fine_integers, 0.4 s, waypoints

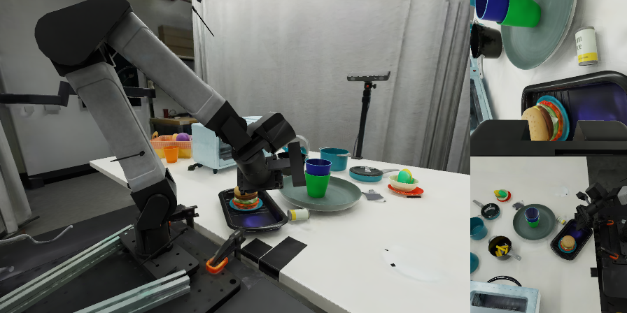R 258 -13 91, 68 28 -67, -51 -48 -72, 12. Camera -155 -383 327, 68 69 -26, 70 -71 -3
25825,-1337,9050,-21611,10843,-7001,1197

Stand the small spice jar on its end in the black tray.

27756,-6251,9401,-27124,9643,-9149,4757
